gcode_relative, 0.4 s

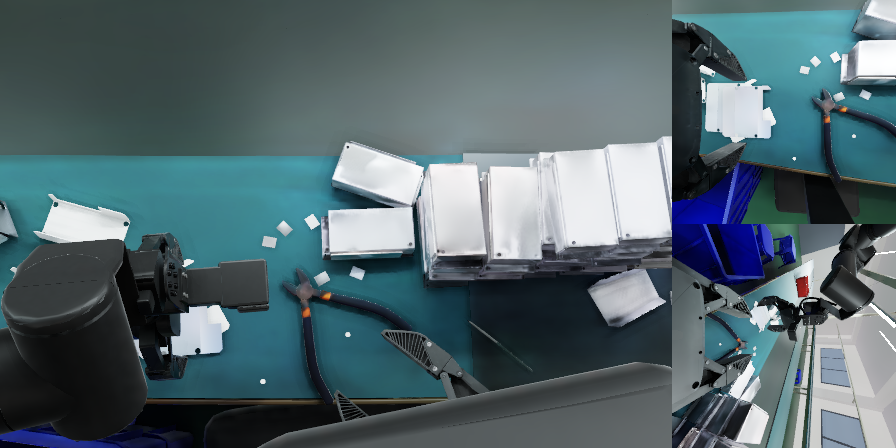R 167 2 120, 68 69 -26, 71 -70 0, 71. L 249 211 8, 0 0 -100, -100 2 0, 108. Camera 148 35 836, 22 -2 -97, -11 -99 0

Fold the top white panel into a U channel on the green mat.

T1 G91 G1 X0.0 Y0.0 Z0.0 A0.0 B0.0 C0.0 S70.2
T2 G91 G1 X-0.3 Y-0.6 Z-8.1
